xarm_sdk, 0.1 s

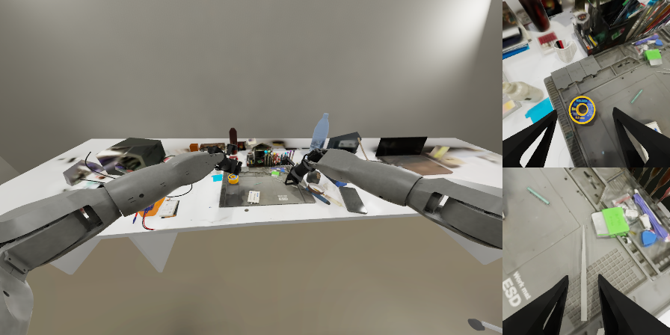R 772 -140 27, 25 45 -86, 86 -51 -2, 41. L 786 155 95, 62 -25 -74, -38 -93 -1, 80. Base. Camera 152 61 557, 81 0 -58, 0 -100 1
right.set_servo_cartesian([772.0, -140.2, 27.1, -178.6, -30.8, 58.6])
right.set_gripper_position(384)
left.set_servo_cartesian([785.8, 155.0, 94.5, -179.4, -42.2, -22.4])
left.set_gripper_position(755)
base.move(0.0, 0.0, 0.0)

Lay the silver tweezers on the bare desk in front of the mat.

right.set_servo_cartesian([772.3, -139.6, 21.7, -178.5, -30.9, 58.3])
right.set_gripper_position(381)
base.move(-0.2, 0.2, 0.0)
